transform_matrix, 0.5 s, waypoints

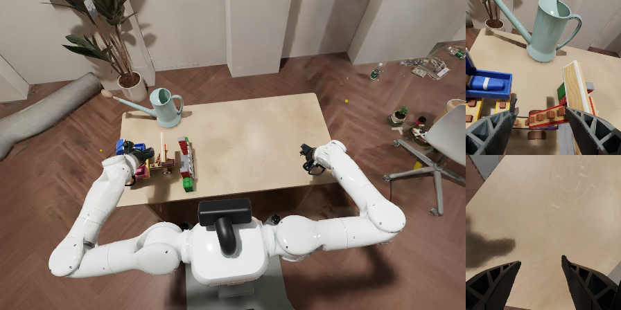R 432 -394 152, 41 10 -91, 64 67 37, 46. L 460 354 246, 69 -16 -71, 6 -96 27, 53. Camera -138 -21 1304, 46 -1 -89, -6 -100 -2
right matrix: -0.647 0.641 0.412 0.432 0.732 0.673 0.103 -0.394 -0.211 0.368 -0.905 0.152; gripper: 0.046
left matrix: 0.722 0.061 0.689 0.460 0.230 -0.961 -0.156 0.354 0.653 0.271 -0.708 0.246; gripper: 0.053

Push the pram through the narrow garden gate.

right gripper: 0.047
left matrix: 0.783 0.030 0.621 0.406 0.476 -0.672 -0.568 0.340 0.400 0.740 -0.541 0.244; gripper: 0.052
